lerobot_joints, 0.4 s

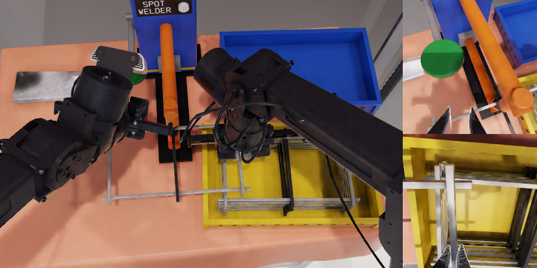R joints 36 109 87 -65 0 35, 300 -94 109, -1 0 -100, -1 -100 0, 5. L joints -37 87 67 -25 -14 -13, 363 78 198, 65 -23 -72, -32 -95 1, 16. Camera 1 -3 868, 41 -4 -91, -8 -100 1
{"right_j1.pos": 36.0, "right_j2.pos": 109.0, "right_j3.pos": 87.0, "right_j4.pos": -65.1, "right_j5.pos": 0.1, "right_j6.pos": 35.2, "right_grip.pos": 6, "left_j1.pos": -37.1, "left_j2.pos": 86.8, "left_j3.pos": 67.5, "left_j4.pos": -25.4, "left_j5.pos": -14.1, "left_j6.pos": -13.3, "left_grip.pos": 19}

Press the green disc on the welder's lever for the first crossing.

{"right_j1.pos": 36.0, "right_j2.pos": 109.0, "right_j3.pos": 87.0, "right_j4.pos": -65.1, "right_j5.pos": 0.1, "right_j6.pos": 35.1, "right_grip.pos": 0, "left_j1.pos": -27.4, "left_j2.pos": 97.9, "left_j3.pos": 77.6, "left_j4.pos": -21.6, "left_j5.pos": -1.4, "left_j6.pos": -0.5, "left_grip.pos": 19}
